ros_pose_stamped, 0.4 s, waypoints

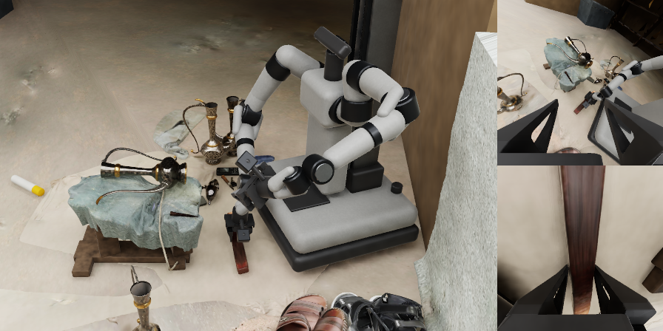R 316 -3 33, 10 -2 -99, 98 -17 10, 43. L 392 297 500, 35 -83 -43, -80 -50 33, 77. Camera 781 1444 1393, -27 -78 -56, -94 33 0
right_pose: {position: {x: 0.3160, y: -0.0028, z: 0.0326}, orientation: {x: 0.765, y: 0.642, z: 0.029, w: 0.041}}
right_gripper: {position: 0.0434}
left_pose: {position: {x: 0.3916, y: 0.2966, z: 0.5001}, orientation: {x: 0.779, y: -0.331, z: 0.382, w: 0.372}}
left_gripper: {position: 0.0770}

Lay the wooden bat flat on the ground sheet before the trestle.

right_pose: {position: {x: 0.3171, y: 0.0006, z: 0.0342}, orientation: {x: 0.761, y: 0.646, z: 0.038, w: 0.040}}
right_gripper: {position: 0.0000}
left_pose: {position: {x: 0.3915, y: 0.2966, z: 0.5001}, orientation: {x: 0.779, y: -0.332, z: 0.382, w: 0.371}}
left_gripper: {position: 0.0778}
